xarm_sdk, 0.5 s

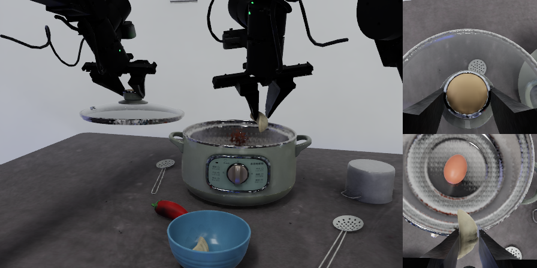R 423 -56 189, 38 6 -92, 44 -89 12, 20. L 512 245 204, 64 -6 -77, -10 -99 -1, 47. Camera -201 -127 306, 93 27 -24, 28 -96 0
right.set_servo_cartesian([422.9, -55.5, 189.2, 172.5, -21.3, 29.2])
right.set_gripper_position(189)
left.set_servo_cartesian([511.6, 245.0, 204.5, -179.6, -40.1, -6.0])
left.set_gripper_position(436)

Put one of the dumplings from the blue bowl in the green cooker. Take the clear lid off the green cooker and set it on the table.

right.set_servo_cartesian([470.6, -50.0, 194.6, 167.1, -25.6, 40.9])
right.set_gripper_position(0)
left.set_servo_cartesian([516.4, 300.3, 217.0, -180.3, -43.4, 0.9])
left.set_gripper_position(14)
